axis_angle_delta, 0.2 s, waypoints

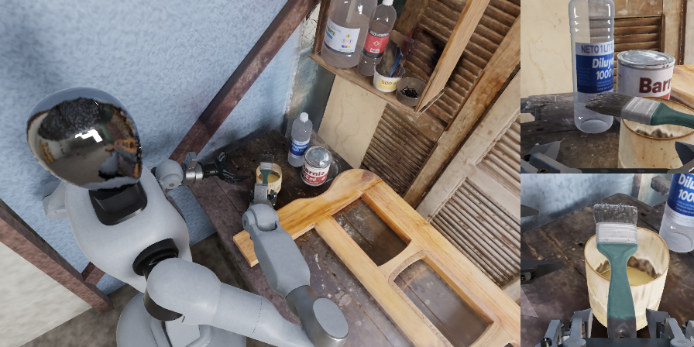R 418 85 124, 45 62 -64, 81 -58 0, 48. L 414 214 128, 94 -17 -29, -18 -98 0, 102. Camera 45 -531 1258, 29 50 -82, 86 -52 -1

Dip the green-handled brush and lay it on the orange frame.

right position: 0.2 0.1 -0.3; rotation: -0.62 -0.78 -0.06 0.4; gripper: 0.6
